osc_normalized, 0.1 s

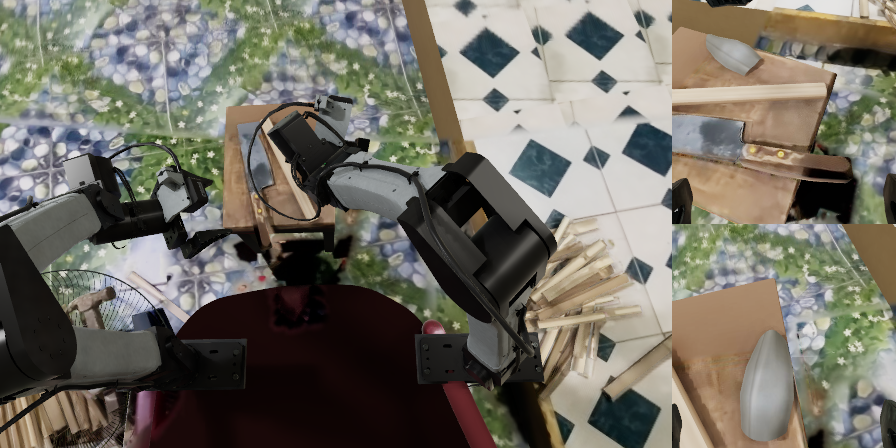R 400 -3 124, 69 -8 -72, -16 -99 -5, 97. L 264 202 147, 32 -75 -58, -92 -39 1, 98. Camera 51 -1 827, 25 -2 -97, -2 -100 1

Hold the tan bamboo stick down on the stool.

[-0.001, 0.000, -0.005, 0.000, 0.000, 0.000, -1.00, 0.000, 0.000, 0.000, 0.000, 0.000, 0.000, -0.99]
